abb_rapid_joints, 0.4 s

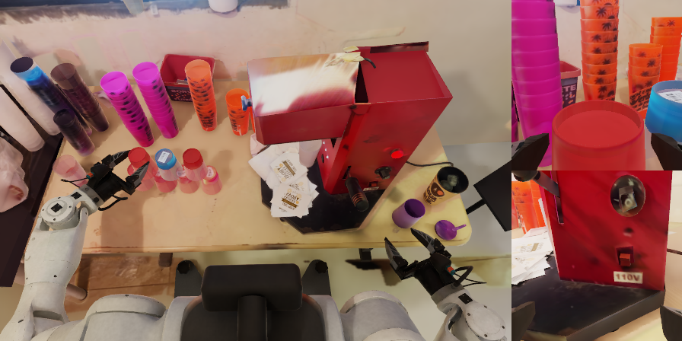R joints -135 -79 144 -111 28 5 64, 249 -398 155, 89 37 -27, 37 -93 -4, 80. L joints 97 -34 -91 -80 -50 -6 -44, 488 358 175, 80 -58 -17, -59 -81 0, 68. Camera 1 -8 1015, 47 1 -88, 0 -100 -1
T_ROB_R: MoveAbsJ [-134.8,-79.3,144.1,-110.7,28.4,4.6,63.8], vmax, fine, tool0;
T_ROB_R: g_MoveTo 79.6;
T_ROB_L: MoveAbsJ [96.8,-34.0,-91.3,-79.7,-49.6,-5.8,-44.0], vmax, fine, tool0;
T_ROB_L: g_MoveTo 67.8;

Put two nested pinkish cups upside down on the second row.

T_ROB_L: MoveAbsJ [116.3,-35.4,-106.5,-86.5,-52.5,-11.0,-38.1], vmax, fine, tool0;
T_ROB_L: g_MoveTo 73.6;
